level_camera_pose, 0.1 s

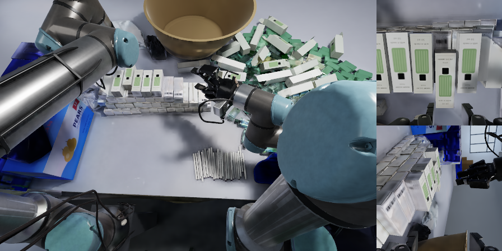R 18 511 423, -75 27 61, -20 -96 17, 67. L -266 516 527, 0 97 26, -100 0 0, 38. Camera 750, -2 91 42, 100 2 0
R505628356425527561480404517067 L434629382500597526400500500038

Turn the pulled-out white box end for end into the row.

R505628356425527561480404518068 L434626386500597526400500500059
